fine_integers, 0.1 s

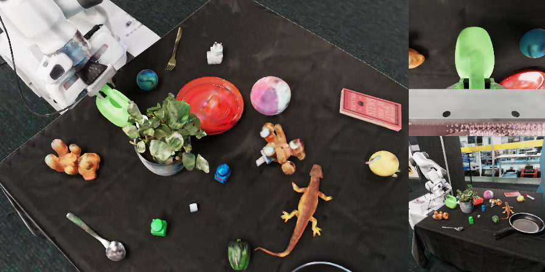R 306 -169 141, 42 11 -90, -13 99 6, 18. Camera 784 -331 758, -30 33 -89, 75 67 0
30570,-16907,14060,-1627,26928,1183,1826

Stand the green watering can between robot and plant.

30350,-16792,12989,-1655,26854,1197,0
